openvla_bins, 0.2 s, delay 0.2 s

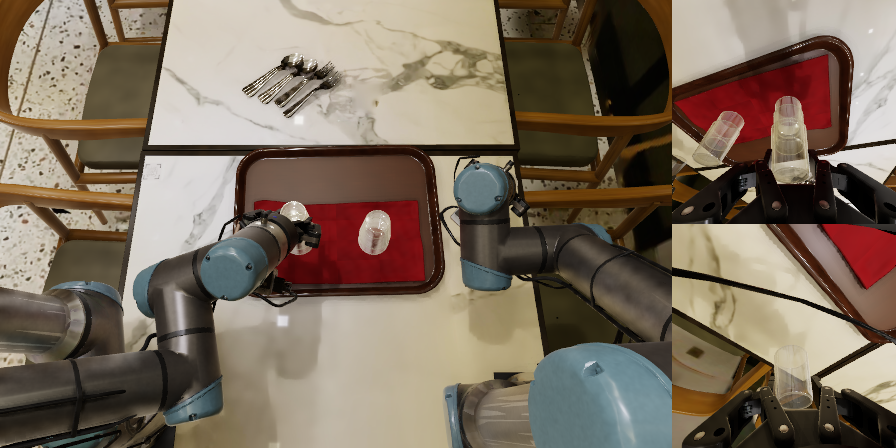R 339 -76 971, 42 -8 90, -68 -68 25, 55. L -80 -9 893, 17 -23 96, -96 -25 11, 54. Camera 978, 0 -35 -94

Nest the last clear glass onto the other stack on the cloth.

128 126 124 128 128 128 43 128 126 123 128 128 128 254
